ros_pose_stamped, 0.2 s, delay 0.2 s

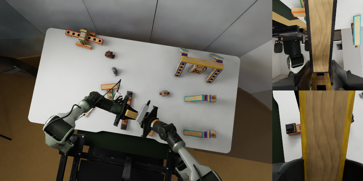R 198 -59 159, 15 48 -87, 98 -21 5, 31. L 207 -13 170, -19 -91 -37, 97 -22 4, 31. Camera 210 -23 1295, 11 2 -99, 18 -98 0
right_pose: {position: {x: 0.1979, y: -0.0586, z: 0.1591}, orientation: {x: -0.748, y: -0.612, z: -0.216, w: 0.142}}
right_gripper: {position: 0.0312}
left_pose: {position: {x: 0.2074, y: -0.0127, z: 0.1697}, orientation: {x: 0.654, y: 0.508, z: -0.426, w: 0.365}}
left_gripper: {position: 0.0310}

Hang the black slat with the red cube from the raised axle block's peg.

right_pose: {position: {x: 0.1979, y: -0.0585, z: 0.1591}, orientation: {x: -0.747, y: -0.612, z: -0.216, w: 0.142}}
right_gripper: {position: 0.0000}
left_pose: {position: {x: 0.2066, y: -0.0159, z: 0.1678}, orientation: {x: 0.655, y: 0.507, z: -0.425, w: 0.366}}
left_gripper: {position: 0.0000}
